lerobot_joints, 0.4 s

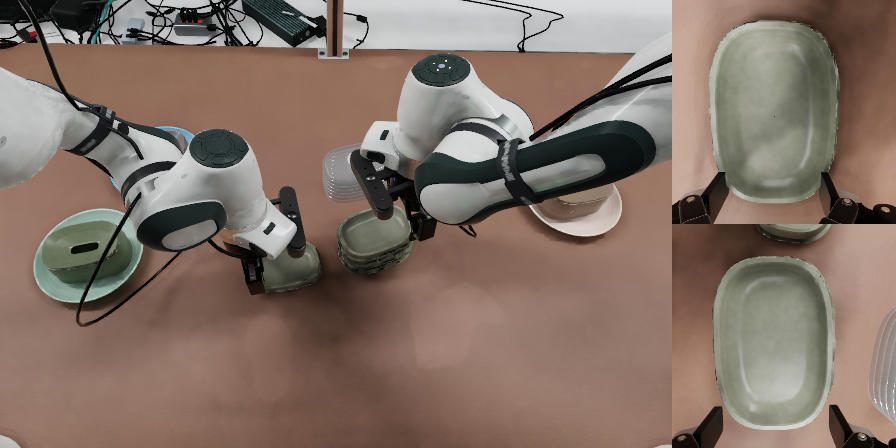R joints 15 29 27 -116 -19 140 -59, 446 -128 70, -1 0 -100, 92 39 0, 88. L joints -25 27 -20 -130 20 153 16, 364 146 12, -1 -1 -100, -98 -22 1, 76. Camera 0 0 802, 51 0 -86, 1 -100 1
{"right_j1.pos": 14.8, "right_j2.pos": 28.9, "right_j3.pos": 27.3, "right_j4.pos": -115.8, "right_j5.pos": -19.0, "right_j6.pos": 139.8, "right_j7.pos": -58.7, "right_grip.pos": 100, "left_j1.pos": -25.0, "left_j2.pos": 26.7, "left_j3.pos": -20.3, "left_j4.pos": -130.2, "left_j5.pos": 19.7, "left_j6.pos": 153.0, "left_j7.pos": 16.1, "left_grip.pos": 86}

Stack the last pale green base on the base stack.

{"right_j1.pos": 7.7, "right_j2.pos": 20.8, "right_j3.pos": 29.2, "right_j4.pos": -122.1, "right_j5.pos": -14.7, "right_j6.pos": 139.1, "right_j7.pos": -66.0, "right_grip.pos": 100, "left_j1.pos": -21.6, "left_j2.pos": 18.5, "left_j3.pos": -25.8, "left_j4.pos": -129.6, "left_j5.pos": 13.4, "left_j6.pos": 144.1, "left_j7.pos": 18.0, "left_grip.pos": 46}
